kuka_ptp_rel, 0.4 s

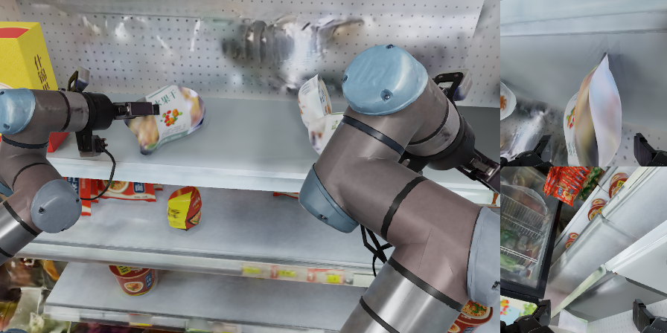R joints 58 -117 70 -93 -98 8, 343 -408 492, 56 -53 -64, 69 73 0, 88. L joints 60 -119 100 -136 -78 -26, 479 244 407, 87 -27 -41, 13 94 -33, 87. Camera -250 -248 877, 76 25 -59, 31 -95 0

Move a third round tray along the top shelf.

L: PTP_REL {A1 0.04, A2 0.03, A3 -0.08, A4 -0.01, A5 0.01, A6 0.16}
